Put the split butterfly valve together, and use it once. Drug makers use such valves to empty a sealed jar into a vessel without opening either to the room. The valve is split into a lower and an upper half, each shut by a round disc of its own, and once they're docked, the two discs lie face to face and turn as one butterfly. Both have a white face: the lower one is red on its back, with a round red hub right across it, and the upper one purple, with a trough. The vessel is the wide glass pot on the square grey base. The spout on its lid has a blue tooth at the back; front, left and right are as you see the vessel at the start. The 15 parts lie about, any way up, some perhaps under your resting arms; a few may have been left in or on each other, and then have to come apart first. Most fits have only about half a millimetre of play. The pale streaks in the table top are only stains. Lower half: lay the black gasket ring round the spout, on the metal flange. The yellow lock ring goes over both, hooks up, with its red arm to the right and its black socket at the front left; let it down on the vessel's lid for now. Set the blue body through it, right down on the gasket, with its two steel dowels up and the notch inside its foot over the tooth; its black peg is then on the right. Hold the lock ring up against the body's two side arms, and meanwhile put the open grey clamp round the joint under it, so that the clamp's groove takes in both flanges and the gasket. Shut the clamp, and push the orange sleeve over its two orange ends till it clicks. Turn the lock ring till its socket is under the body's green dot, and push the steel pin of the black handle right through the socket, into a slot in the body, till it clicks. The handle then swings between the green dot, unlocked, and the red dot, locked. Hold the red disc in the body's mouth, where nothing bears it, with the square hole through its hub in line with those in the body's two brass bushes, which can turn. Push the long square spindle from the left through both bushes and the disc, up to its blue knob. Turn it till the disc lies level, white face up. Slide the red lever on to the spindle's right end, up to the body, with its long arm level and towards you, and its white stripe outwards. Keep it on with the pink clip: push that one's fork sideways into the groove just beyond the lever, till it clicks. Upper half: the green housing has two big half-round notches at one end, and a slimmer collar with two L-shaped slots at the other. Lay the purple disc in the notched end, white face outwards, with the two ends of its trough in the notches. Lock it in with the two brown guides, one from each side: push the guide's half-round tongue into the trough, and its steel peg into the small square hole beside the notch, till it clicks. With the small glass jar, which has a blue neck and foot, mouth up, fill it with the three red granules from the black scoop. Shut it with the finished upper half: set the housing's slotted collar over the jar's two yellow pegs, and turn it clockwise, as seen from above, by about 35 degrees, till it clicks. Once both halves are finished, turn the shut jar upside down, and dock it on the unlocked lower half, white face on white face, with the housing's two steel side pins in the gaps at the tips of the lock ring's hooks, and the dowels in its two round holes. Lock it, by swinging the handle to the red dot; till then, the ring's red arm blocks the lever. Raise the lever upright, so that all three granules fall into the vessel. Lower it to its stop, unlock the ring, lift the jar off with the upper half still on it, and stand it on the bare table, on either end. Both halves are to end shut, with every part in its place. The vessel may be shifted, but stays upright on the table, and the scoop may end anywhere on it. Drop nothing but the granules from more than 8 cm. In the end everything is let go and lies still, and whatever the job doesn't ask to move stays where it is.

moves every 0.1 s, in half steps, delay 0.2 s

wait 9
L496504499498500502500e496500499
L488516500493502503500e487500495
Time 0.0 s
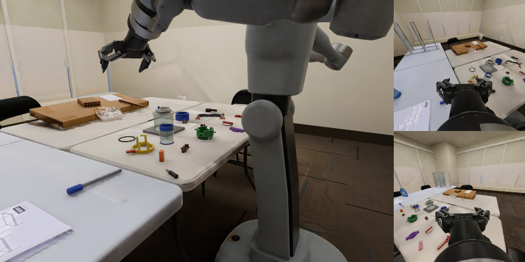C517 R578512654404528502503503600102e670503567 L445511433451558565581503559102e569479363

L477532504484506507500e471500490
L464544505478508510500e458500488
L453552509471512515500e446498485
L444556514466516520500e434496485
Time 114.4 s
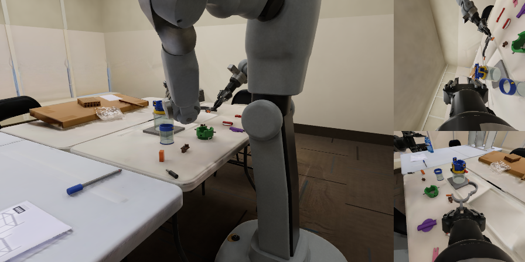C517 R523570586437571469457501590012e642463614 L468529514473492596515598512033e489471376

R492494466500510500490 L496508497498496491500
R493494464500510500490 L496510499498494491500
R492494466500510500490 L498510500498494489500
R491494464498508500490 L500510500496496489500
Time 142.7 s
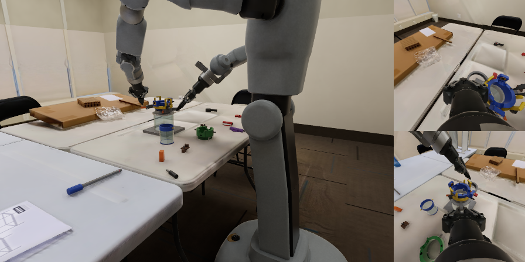C517 R474564555430572498497501600012e591489620 L430561572501576565600500498000e456451453

L495512503
L500512490
L498504477
L498500469
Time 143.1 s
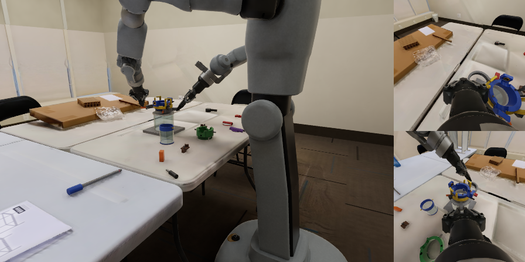C517 R474564555430572498497501600012e591489620 L430564573501576565600500498000e456453454

L498498479
L501498482e499504475
L503496476e498506471
L504498470
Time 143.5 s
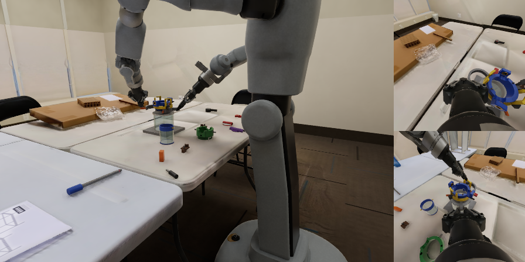C517 R474564555430572498497501600012e591489620 L430565569501576565600500498000e455453450

L507500483
L507498485
L507496477
L506498471
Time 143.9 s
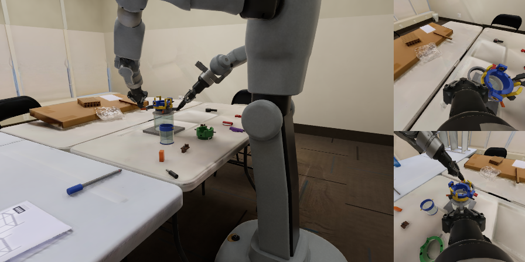C517 R474564555430572498497501600012e591489620 L431565564501576565600500498000e455453445

L505498483
L511498484
L512496478
L514498472
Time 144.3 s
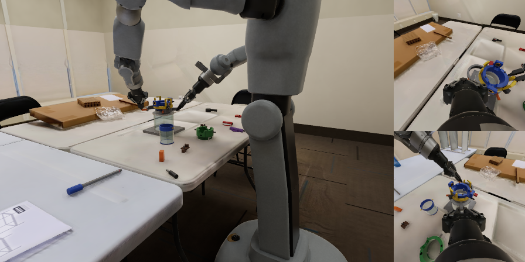C517 R474564555430572498497501600012e591489620 L432565560501576565600500498000e455452441

L509498483
L511498486e500508478
L514496482e501508472
L519498477
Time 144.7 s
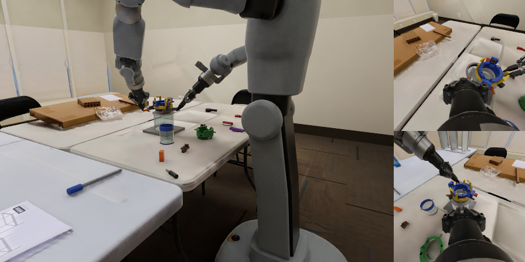C517 R474564555430572498497501600012e591489620 L434565555501576565600500498000e456451437

L517500487
L515498487
L518498483
L523498478
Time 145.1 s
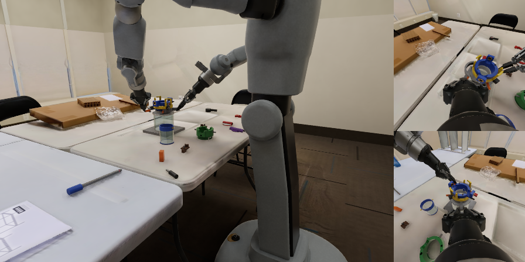C517 R474564555430572498497501600012e591489620 L437565552501576565600500498000e456452432

L517498487
L518496489
L521496488
L523498484e505508474
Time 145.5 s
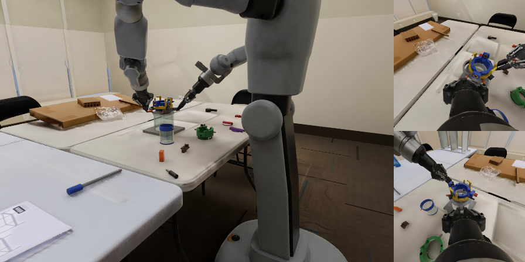C517 R474564555430572498497501600012e591489620 L440565548501576565600500498000e457451428

L518498489e504510480
L518498493
L519498496
L520498494
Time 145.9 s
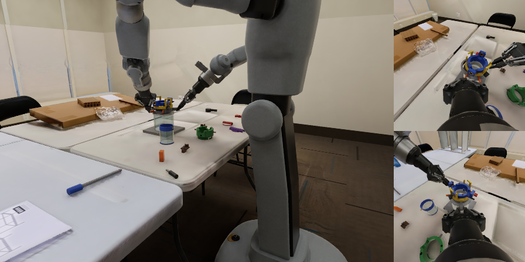C517 R474564555430572498497501600012e591489620 L444565545501576565600500498000e457452424

L520498494
L516498493
L509498496
L509498496
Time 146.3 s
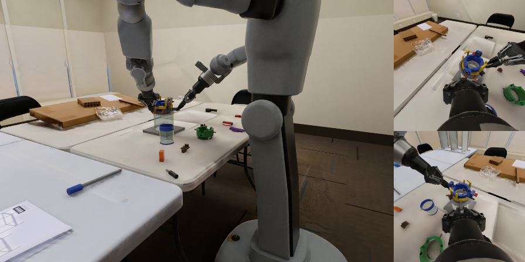C517 R474564555430572498497501600012e591489620 L447565544501576565600500498000e458452422

L509498496
L511498496
L509498496
L509498496
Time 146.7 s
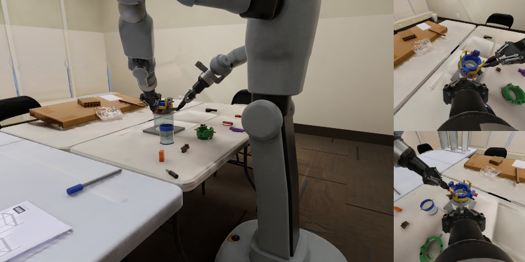C517 R474564555430572498497501600012e591489620 L449565544501576565600500498000e458452421

L509498496
L509498498
L504498499
L505498497e502508492
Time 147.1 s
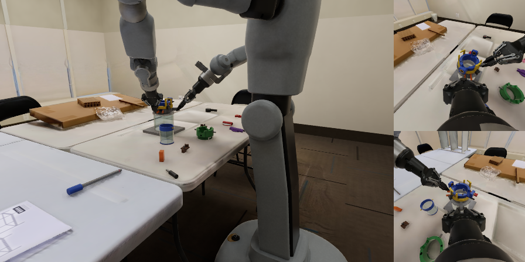C517 R474564555430572498497501600012e591489620 L451565543501576565600500498000e458452420

L507498497e502510490
L510498500
L510498500
L511498498
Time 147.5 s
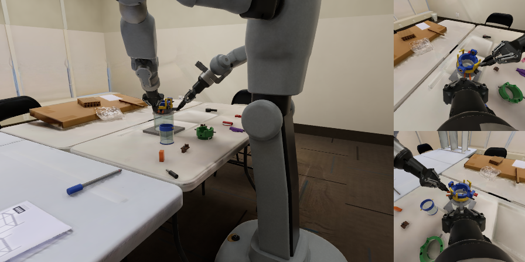C517 R474564555430572498497501600012e591489620 L452565542501576565600500498000e459453419

L511498498
L508500500
hold
hold
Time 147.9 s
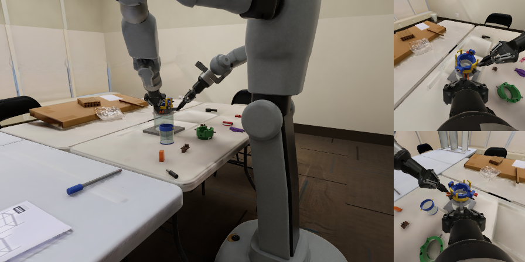C517 R474564555430572498497501600012e591489620 L454565542501576565600500498000e459453419

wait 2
L502498500
L506498501
L508498500
L508498500
L506498501
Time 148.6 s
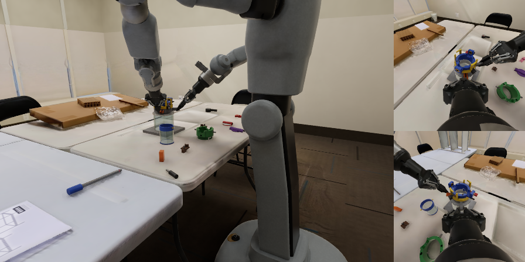C517 R474564555430572498497501600012e591489620 L455565542501576565600500498000e459453419

L506500501
L508500502
L508498502
L508498502
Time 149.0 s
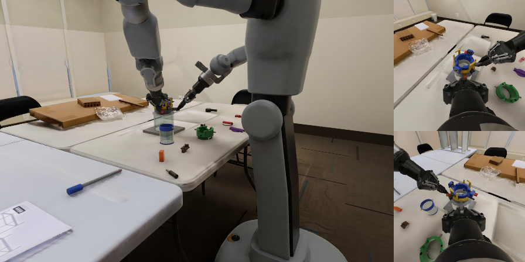C517 R474564555430572498497501600012e591489620 L456565542501576565600501499000e459453418

L508498502
L508498502
L508498502
L506500501
L500500500
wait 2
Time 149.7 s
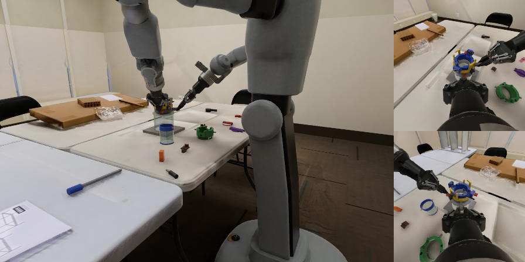C517 R474564555430572498497501600012e591489620 L456565542500576565600501499000e459453418

hold
hold
R498500500500502500520 L500492492
R498500500500502500520 L497482485
R500500500498500500517 L494478480
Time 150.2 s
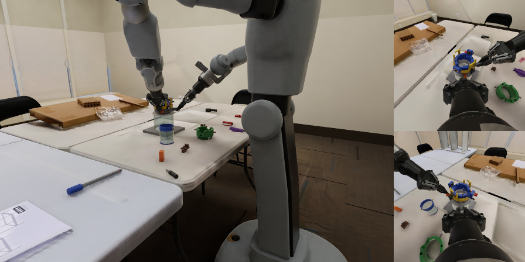C517 R474564555430572498497500600013e591489620 L456564542501576565600500498000e459453418

R506506499498500498505 L488478479
R508508502 L488478479
R508508502 L490486488
R510506500 L492486488
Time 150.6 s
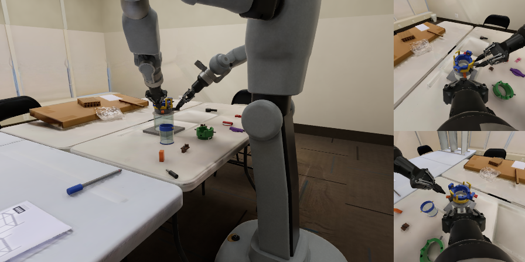C517 R473563555429571498498501600031e590489620 L456560538502576565600500498000e461451413

R512504500 L496484481
R513502498e499488504 L492478478
R513502498e499488504 L496478479
R515502499 L494478480
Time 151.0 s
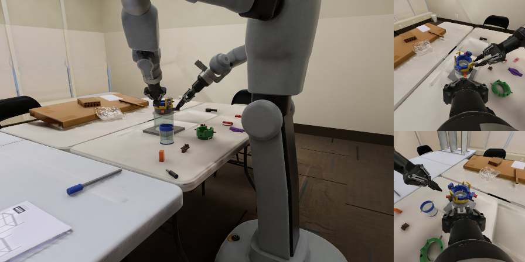C517 R474563556429571498498501600031e591488621 L456556536502576565600500498000e463450409

R515504499 L494478480
R515504499 L494478480
R515504499 L495480483
R512506500 L494490489
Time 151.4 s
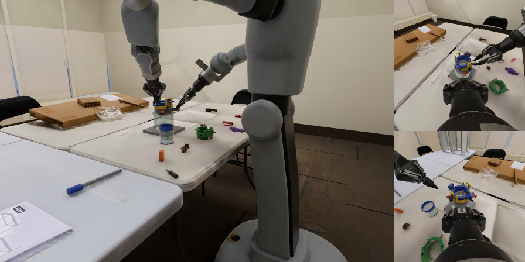C517 R474562556429571498498501600031e591487621 L456552532502576565600500498000e465449404

R535484501 L494464466500498502540
R557460501 L493434440500498502540
R544470496 L493450462502498502535
R519492496 L498484491500498502515
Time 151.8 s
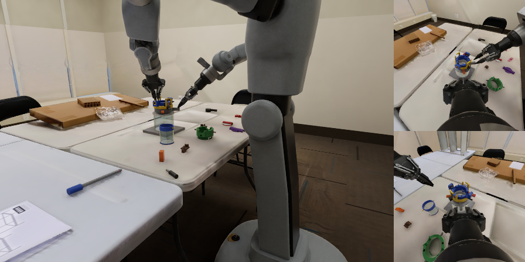C517 R478559556430571498498501600031e593485622 L456546526501576565600500498016e469448398

R509506498
R508508500 L494500499
R508508500 L492500498
R508508500 L492500498
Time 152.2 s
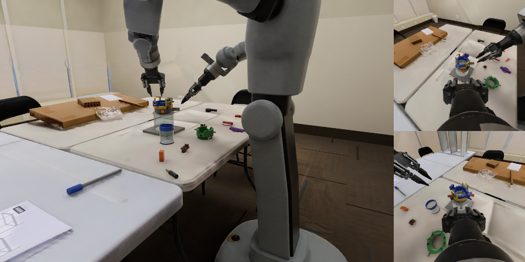C517 R481555556429571498498501600031e597483623 L456542523501576565600500499041e473448392

R509508498 L494500499
R509508498 L496500499
R506506499
R507506497
R507506497
R506506499
R507506497
R507506497
R507506497
R507506497
R507506497
R506506499
R504504501
hold
